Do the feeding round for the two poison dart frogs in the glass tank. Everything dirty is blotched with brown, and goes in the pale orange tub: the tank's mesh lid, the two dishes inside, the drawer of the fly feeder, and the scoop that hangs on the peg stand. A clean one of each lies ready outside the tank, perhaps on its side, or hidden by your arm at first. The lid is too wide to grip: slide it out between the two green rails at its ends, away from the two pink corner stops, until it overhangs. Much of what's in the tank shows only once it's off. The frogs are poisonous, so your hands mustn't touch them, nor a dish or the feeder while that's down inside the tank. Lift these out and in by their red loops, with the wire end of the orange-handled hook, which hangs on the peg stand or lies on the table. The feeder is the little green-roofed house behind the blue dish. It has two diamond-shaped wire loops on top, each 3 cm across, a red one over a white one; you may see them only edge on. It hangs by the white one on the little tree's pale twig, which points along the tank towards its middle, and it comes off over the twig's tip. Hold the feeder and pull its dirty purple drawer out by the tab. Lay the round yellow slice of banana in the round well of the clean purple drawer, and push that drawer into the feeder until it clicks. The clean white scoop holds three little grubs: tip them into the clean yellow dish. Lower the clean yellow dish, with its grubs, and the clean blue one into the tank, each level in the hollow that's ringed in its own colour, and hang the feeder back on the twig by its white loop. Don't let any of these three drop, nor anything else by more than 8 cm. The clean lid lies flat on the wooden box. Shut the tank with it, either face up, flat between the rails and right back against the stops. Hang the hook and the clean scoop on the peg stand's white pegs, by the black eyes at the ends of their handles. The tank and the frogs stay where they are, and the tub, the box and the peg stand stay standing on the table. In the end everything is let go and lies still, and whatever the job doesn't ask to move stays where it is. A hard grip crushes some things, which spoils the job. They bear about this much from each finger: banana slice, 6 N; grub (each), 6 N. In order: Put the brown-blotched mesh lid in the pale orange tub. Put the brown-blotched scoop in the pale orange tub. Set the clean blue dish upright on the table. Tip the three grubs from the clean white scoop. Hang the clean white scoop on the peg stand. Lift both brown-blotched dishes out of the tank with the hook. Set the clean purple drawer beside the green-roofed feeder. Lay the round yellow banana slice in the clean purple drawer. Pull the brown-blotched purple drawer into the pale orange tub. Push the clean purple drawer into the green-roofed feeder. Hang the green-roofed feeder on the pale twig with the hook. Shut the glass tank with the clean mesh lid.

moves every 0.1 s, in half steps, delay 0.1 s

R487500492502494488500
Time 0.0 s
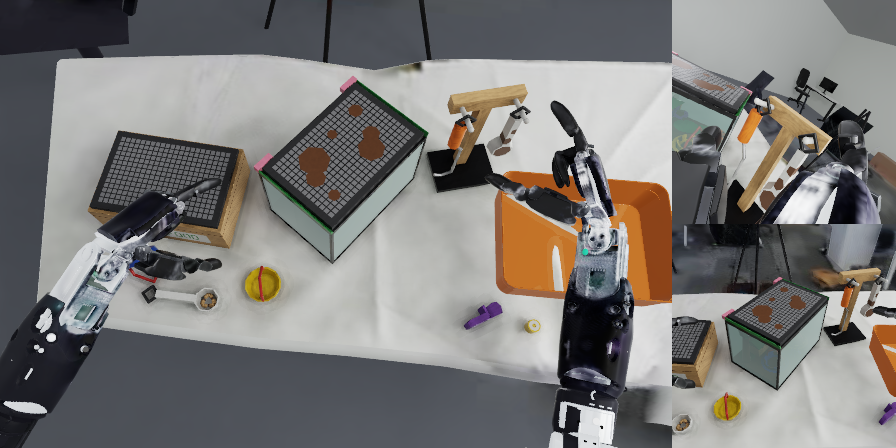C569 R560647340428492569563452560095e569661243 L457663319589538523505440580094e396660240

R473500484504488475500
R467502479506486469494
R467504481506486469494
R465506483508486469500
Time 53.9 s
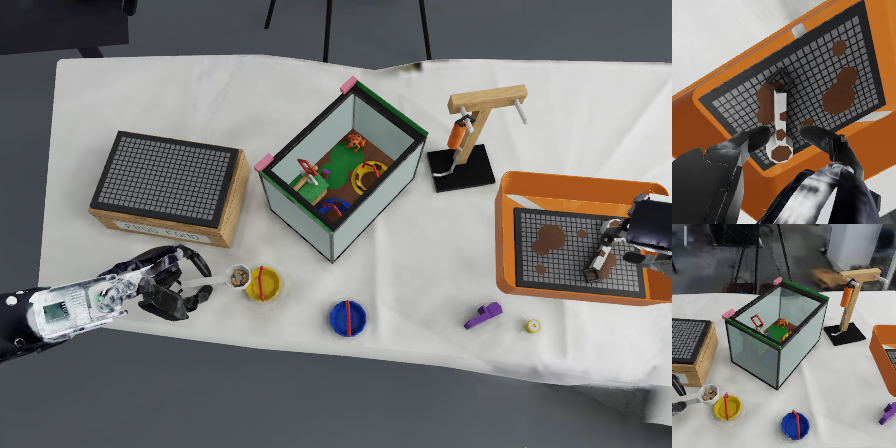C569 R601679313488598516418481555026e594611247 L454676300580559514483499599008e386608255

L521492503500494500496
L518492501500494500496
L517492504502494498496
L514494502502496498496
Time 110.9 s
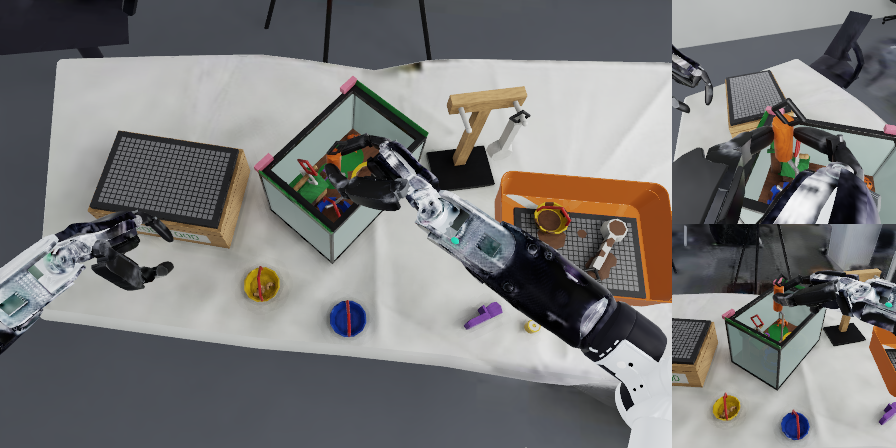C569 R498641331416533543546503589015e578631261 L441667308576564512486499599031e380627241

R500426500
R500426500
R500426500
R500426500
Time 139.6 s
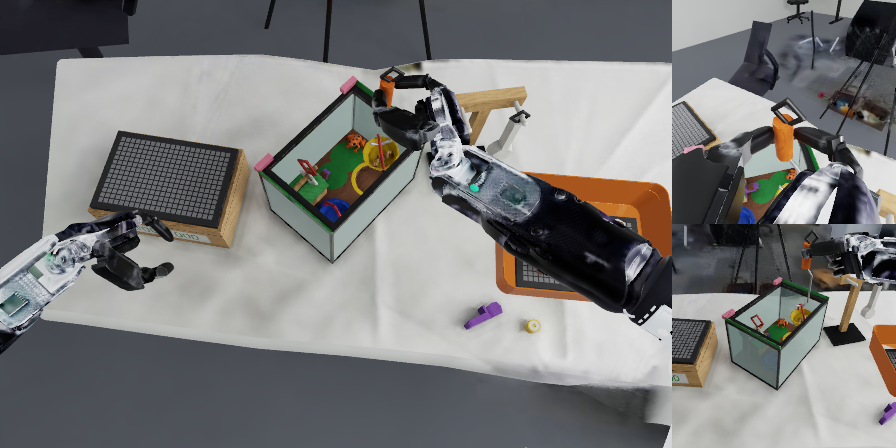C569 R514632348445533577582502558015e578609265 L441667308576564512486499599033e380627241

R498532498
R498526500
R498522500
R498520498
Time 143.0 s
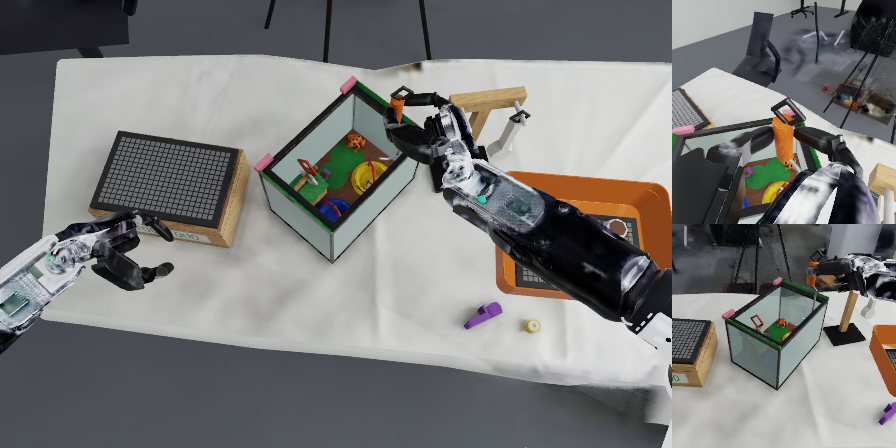C569 R518637348443535574580505559015e579612264 L441667308576564512486499599033e380627241

R490410499
R494432501
R498464500
R500482500
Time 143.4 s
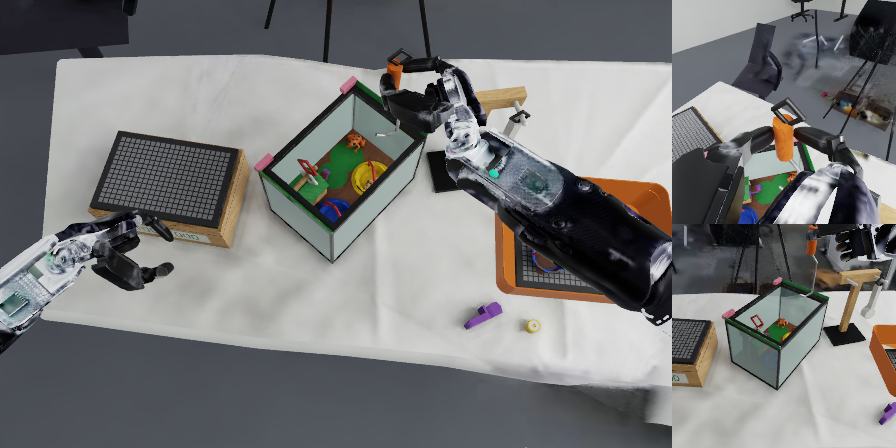C569 R516622348443535575580504559015e579606264 L441667308576564512486499599033e380627241

R502494502
R502494502
R502494502
R502496500
hold
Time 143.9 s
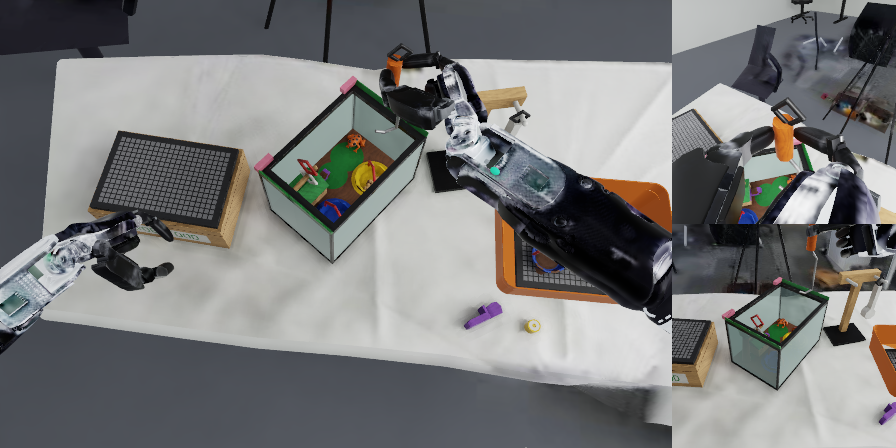C569 R516621348443534575580504559015e579605264 L441667308576564512486499599033e380627241

hold
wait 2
R482500499500486500490
R465500497500470500490
R457502496500464500490
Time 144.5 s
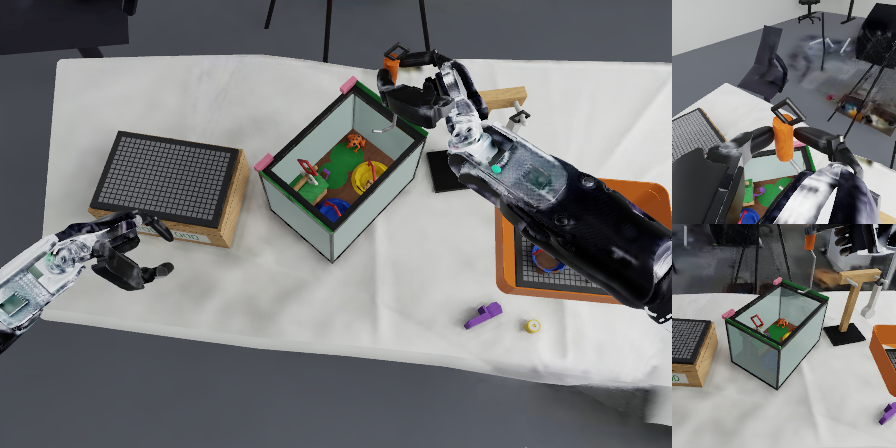C569 R514621348438534571576504565015e579605264 L441667308576564512486499599033e380627241

R455504494500462500490
R453504495500462500490
R453504497500462500490
R453504497502462500490
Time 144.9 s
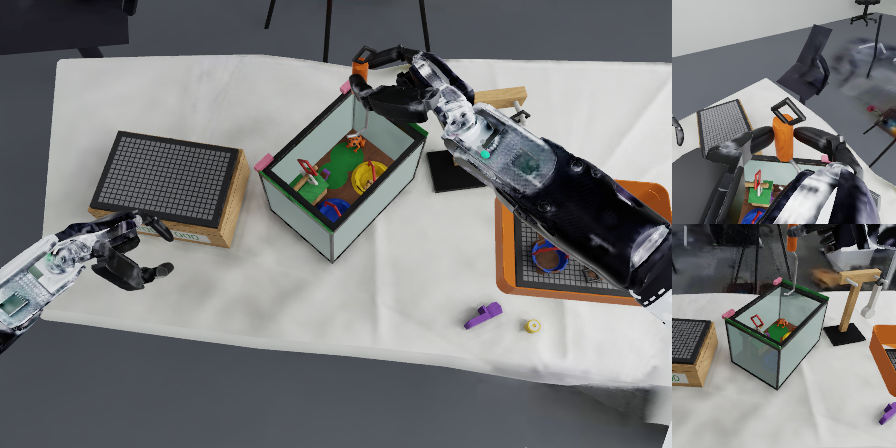C569 R505621347421534551555505583015e575604267 L441667308576564512486499599033e380627241

R453504495502462498490
R451506495500462498490
R451506495500462500490
R467526497500476500490
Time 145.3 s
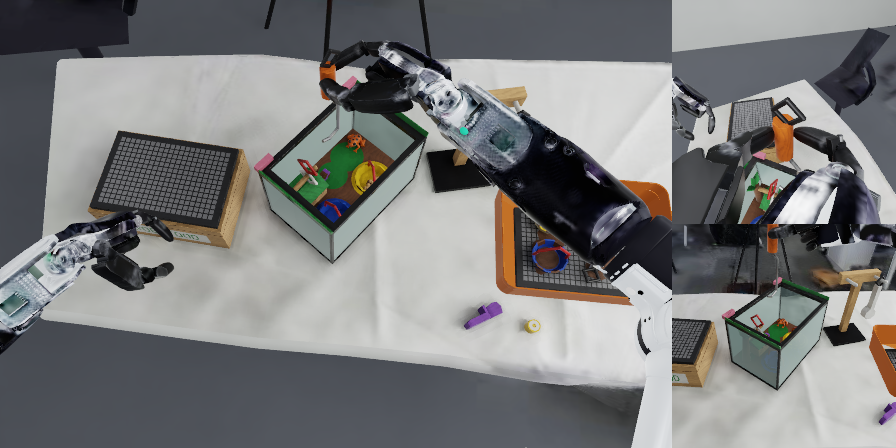C569 R496621346410533527530504595015e568604271 L441667308576564512486499599033e380627241

R484540500500492498490
R494546499
R496538499498498500490
R498532498
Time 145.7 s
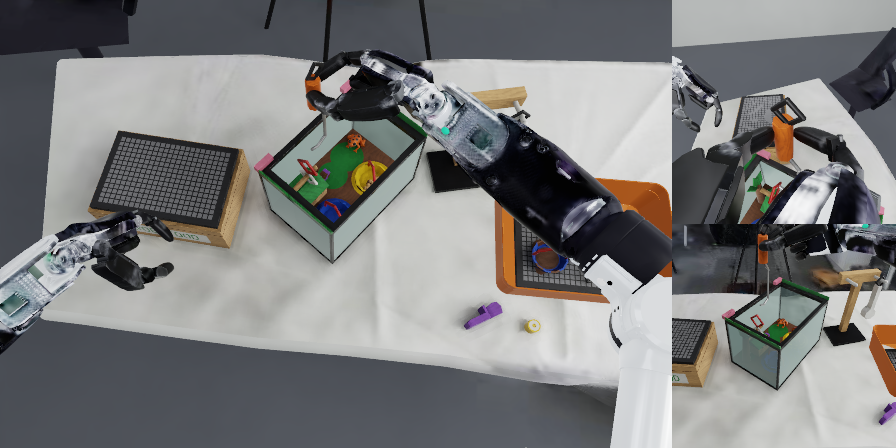C569 R492627346408534521523503597015e564606273 L441667308576564512486499599033e380627241

R500528500
R500524500
R498522498
R498520498
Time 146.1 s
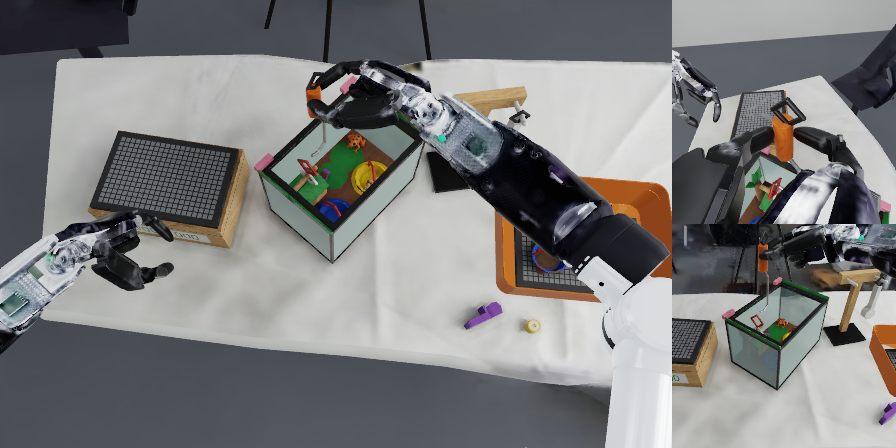C569 R492630346408533520523504597015e564608274 L441667308576564512486499599033e380627241

R500518498
R500518498
R500518500
R498514498
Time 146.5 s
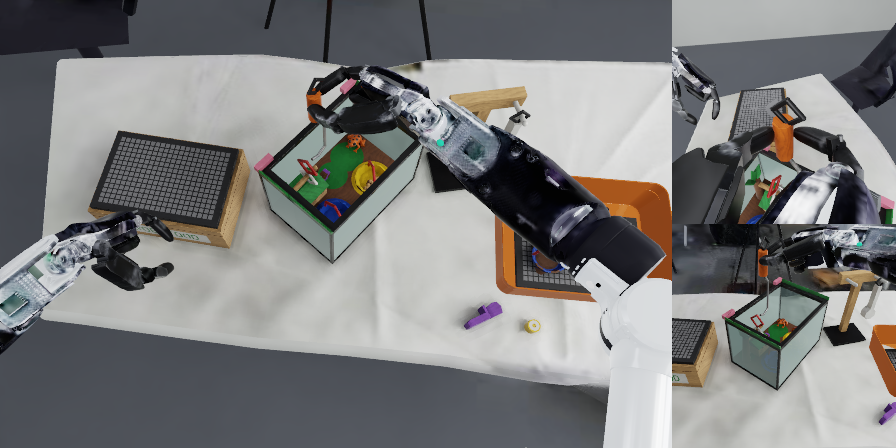C569 R492633346408533520523504597015e564609274 L441667308576564512486499599033e380627241

R498508498
R498506498
R498506498
R498506498
R500506500
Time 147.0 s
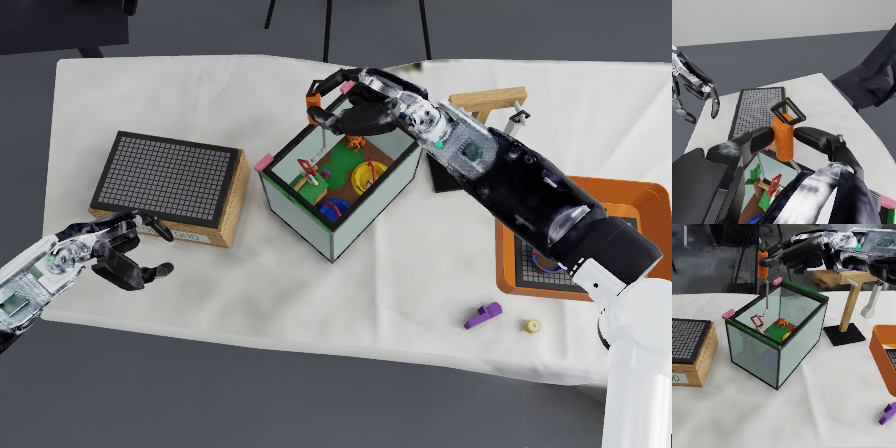C569 R492634346408533520523504597015e564610274 L441667308576564512486499599033e380627241

hold
hold
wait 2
R492502489500506500490
R487502478500512500490
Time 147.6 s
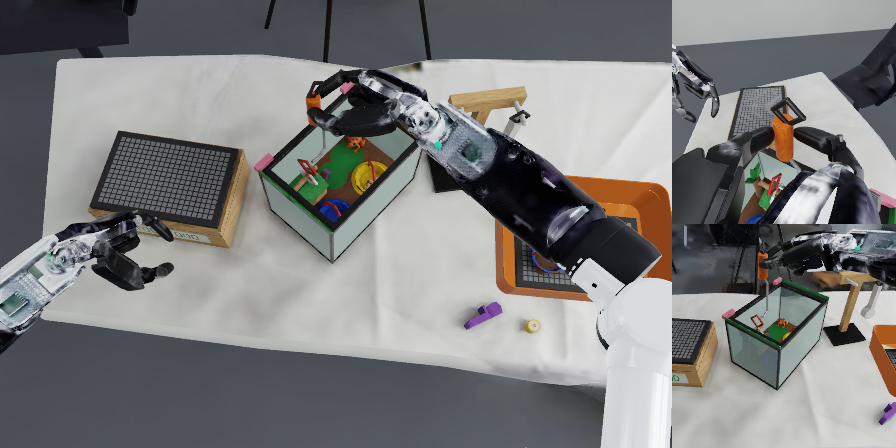C569 R492635345408534521523504597015e564610274 L441667308576564512486499599033e380627241

R484498474498508500490
R485496478
R492486489
R500476498
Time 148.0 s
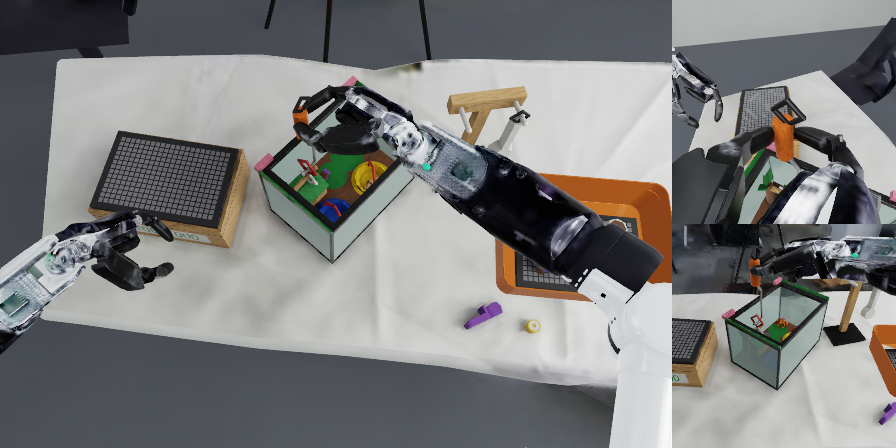C569 R488635341409534524527505596015e566610273 L441667308576564512486499599033e380627241

R505470503
R502470502
R510478511
R515486518
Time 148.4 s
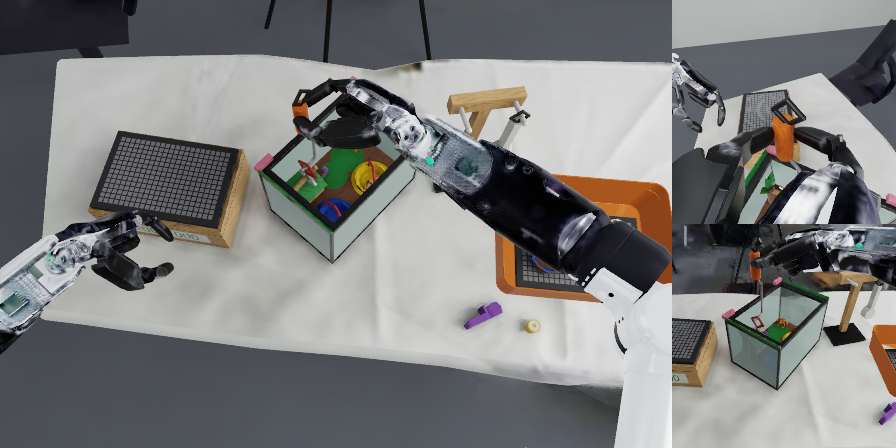C569 R489631341409534524527505596015e566608272 L441667308576564512486499599033e380627241

R520490525
R520492523
R524490527
R526488528
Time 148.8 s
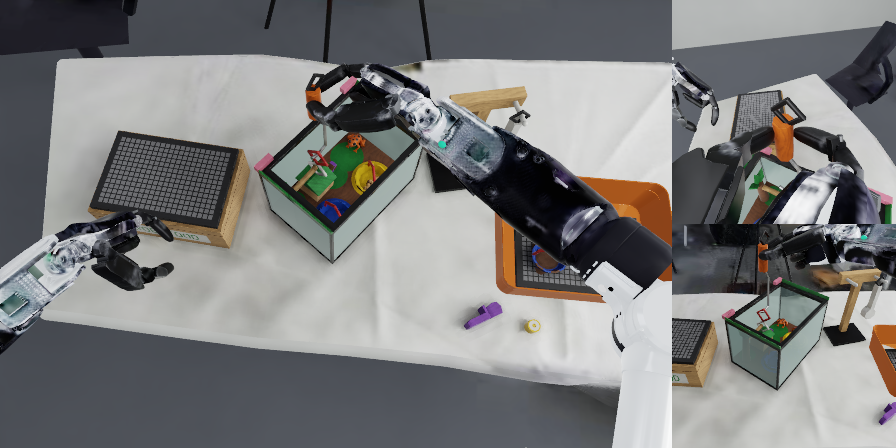C569 R493630346409534524528505596015e565608273 L441667308576564512486499599033e380627241

R531478530
R532470528
R524450515
R515436504
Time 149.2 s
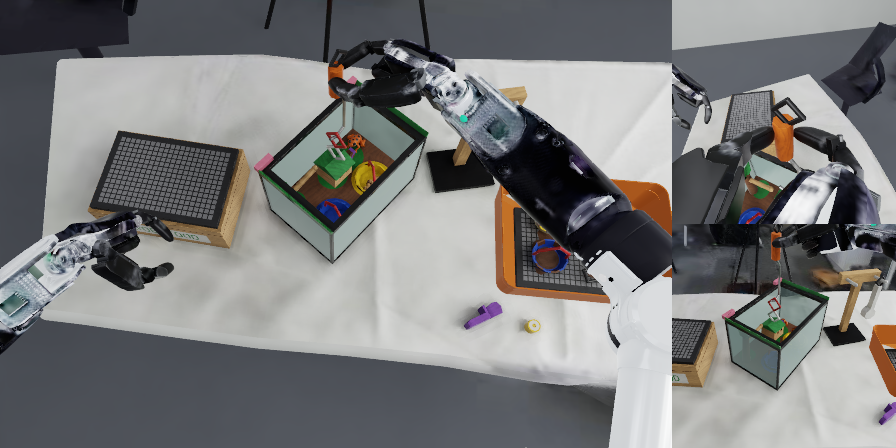C569 R499627351409534524528506596015e564607273 L441667308576564512486499599033e380627241

R514422498
R511420494
R509416493
R509412493
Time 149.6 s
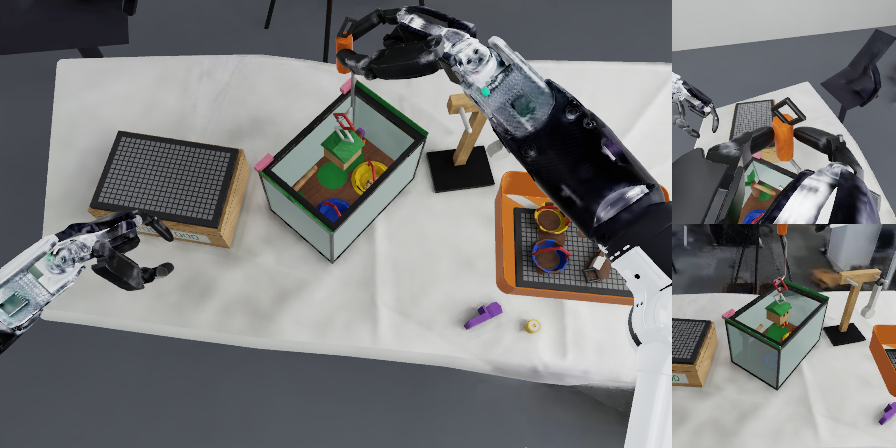C569 R501615350409535524528506596015e565601272 L441667308576564512486499599033e380627241

R507420495
R508432497
R504462499e500494498
R502482500e502504500
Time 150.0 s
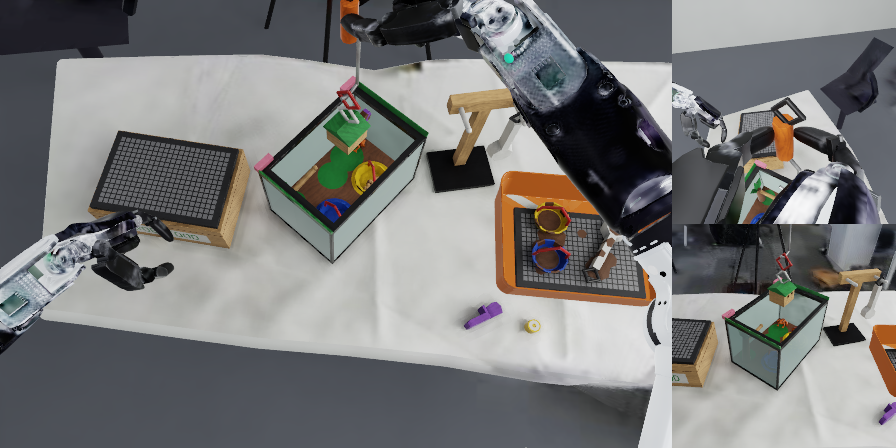C569 R503601349409535524527505596015e565594270 L441667308576564512486499599033e380627241

hold
hold
hold
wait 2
R514488482
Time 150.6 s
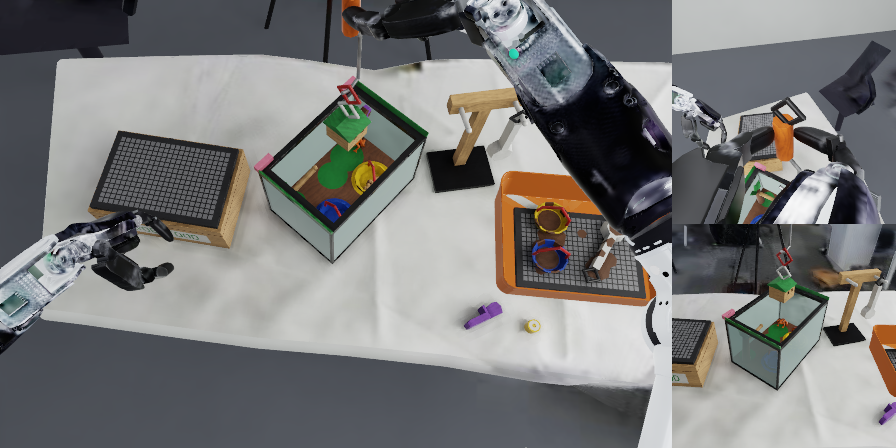C569 R503598349409534525528505596015e566595270 L441667308576564512486499599033e380627241

R527480462500502500490
R543482449502506502490
R544490441502508502490
R546496439500510500490
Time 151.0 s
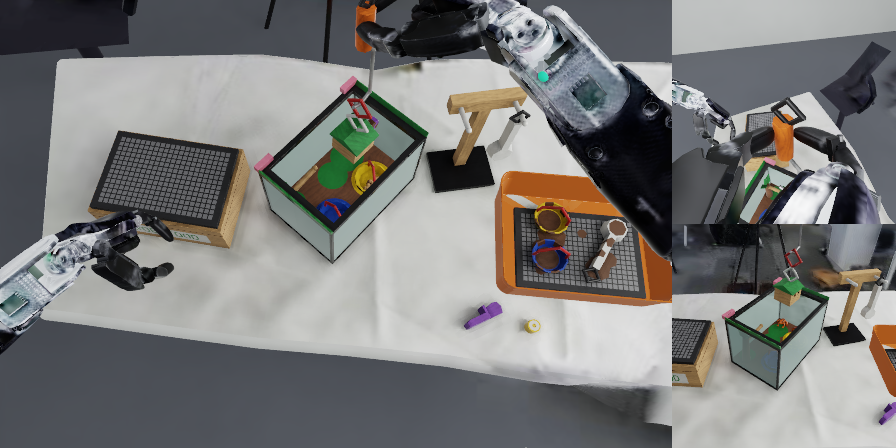C569 R507596341409534526529504596015e574593264 L441667308576564512486499599033e380627241

R531496463500506500490
R525508464500508500490
R523520448500512502490
R531526437500514500490
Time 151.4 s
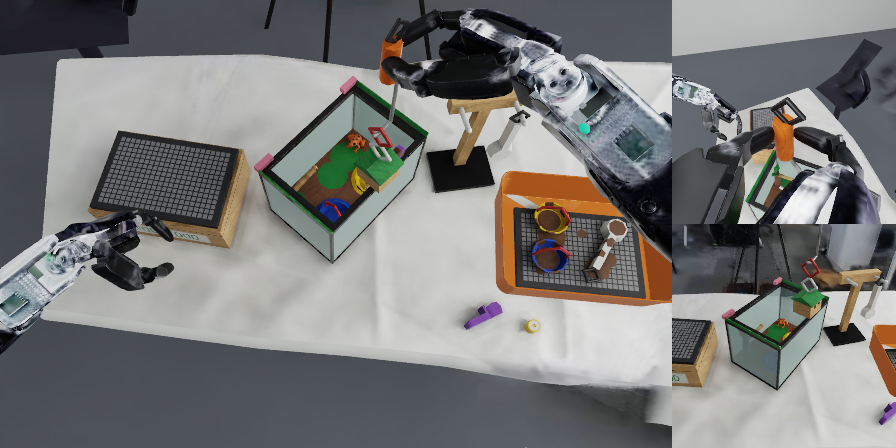C569 R512597331411533531535504594015e584593256 L441667308576564512486499599033e380627241

R525518460500508500490
R517524463500510500490
R513538454500516502490
R514548443498516500490
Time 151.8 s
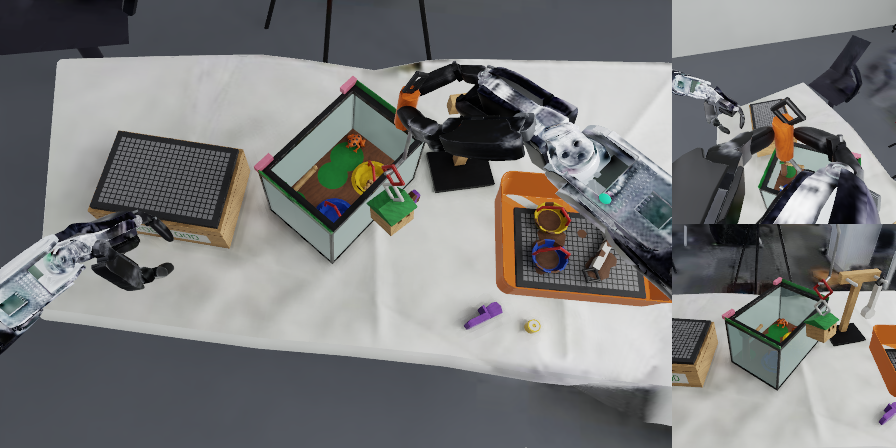C569 R516601323413533537541504591015e590594248 L441667308576564512486499599033e380627241

R511530464498510500490
R505532467500512500490
R502546461500516502490
R501558451498516500490
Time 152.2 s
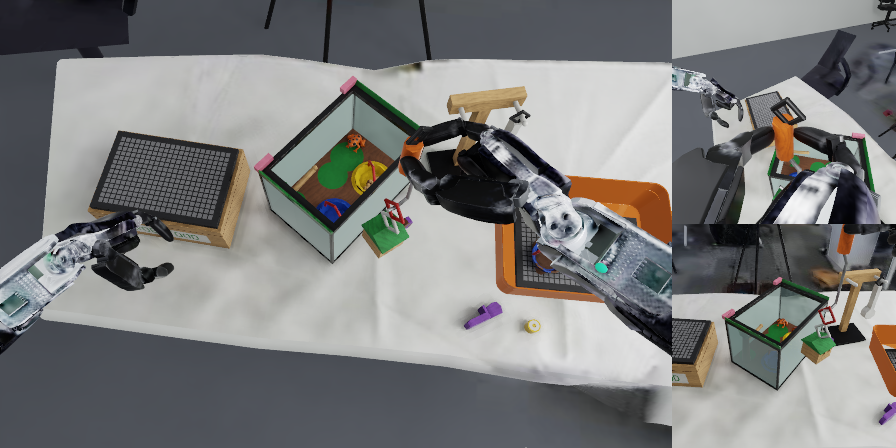C569 R517610313418532547551504586015e595595240 L441667308576564512486499599033e380627241

R502540469498512500490
R496540472498512500490e507520493
R491552467500516500490
R486564458498516502490
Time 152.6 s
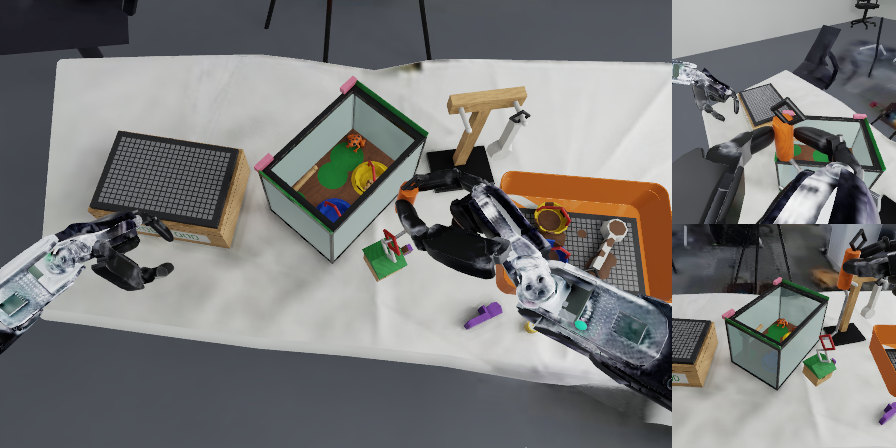C569 R516619306423532556560504580015e597598237 L441667308576564512486499599033e380627241

R490544471496510503490
R493548483496506501490
R497562490
R495552491498502500490
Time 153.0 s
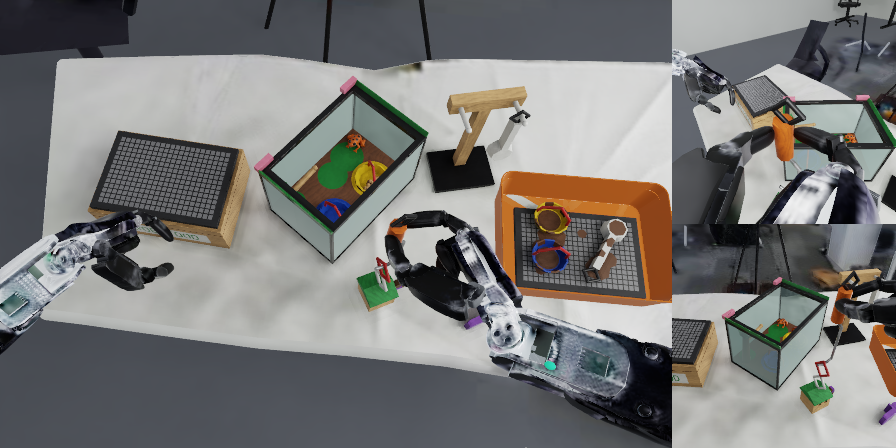C569 R515629301428532561566504575015e597602238 L441667308576564512486499599033e380627241

R497536496
R500532498
R500536500
R500534500
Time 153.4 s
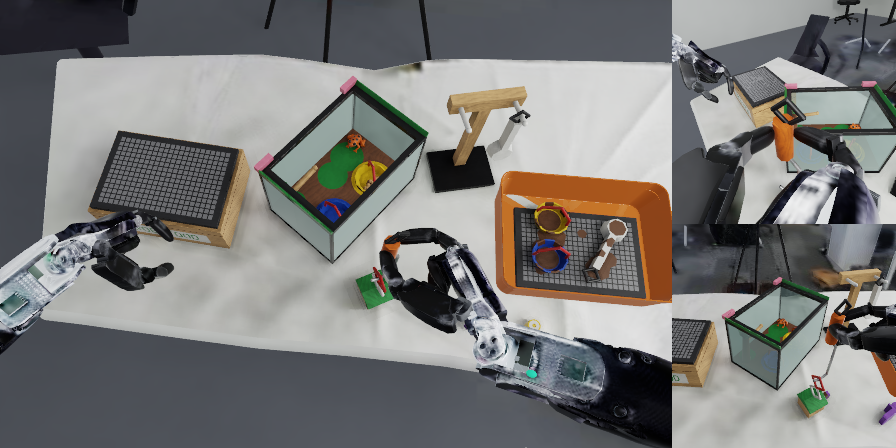C569 R514637300428532562566505575015e597605240 L441667308576564512486499599033e380627241

R515520506
R530508512
R539502515
R536502513e510500474
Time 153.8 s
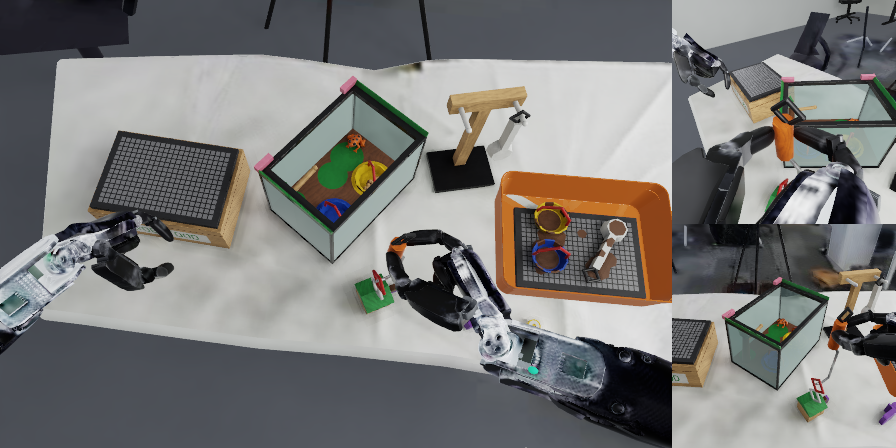C569 R516640301427532561565505575015e597606239 L441667308576564512486499599033e380627241

R525482508e509496477
R515464504
R507456503
R505456503
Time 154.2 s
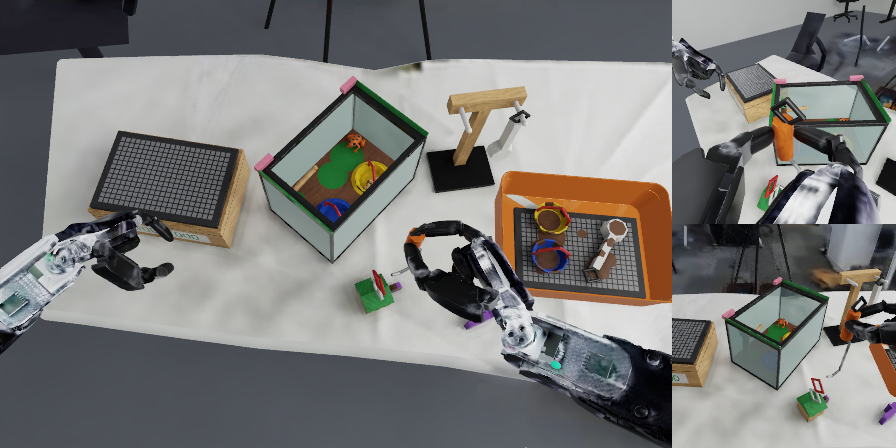C569 R521636302428532561566506575015e599604235 L441667308576564512486499599033e380627241

R504472501
R502488500
hold
hold
